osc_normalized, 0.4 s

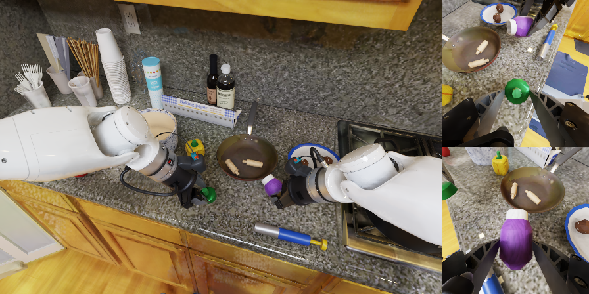R 509 -87 70, 35 44 -83, 76 -65 -4, 50. L 450 110 86, 19 -50 -85, -93 -37 1, 45. Camera 87 -15 668, 68 15 -72, 21 -98 0

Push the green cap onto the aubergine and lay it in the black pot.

[-0.036, 0.019, 0.021, 0.132, -0.144, 0.400, 0.79, 0.096, -0.277, 0.170, -0.307, -0.161, -0.304, 1.00]
